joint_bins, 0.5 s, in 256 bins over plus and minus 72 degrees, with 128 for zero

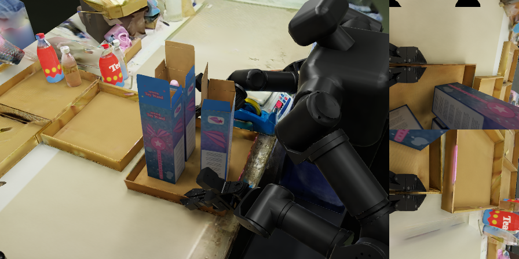R joints -18 -24 40 -112 -62 46 -58, 502 -60 33, 73 7 -68, 14 -99 6, 4. L joints 58 24 14 -146 46 28 23, 297 283 32, 76 2 -65, 15 -98 15, 5. Camera -105 940 1015, 37 -65 -67, -87 -49 0

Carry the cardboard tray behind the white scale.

126 129 123 123 120 136 121 0 131 128 135 119 136 134 132 0
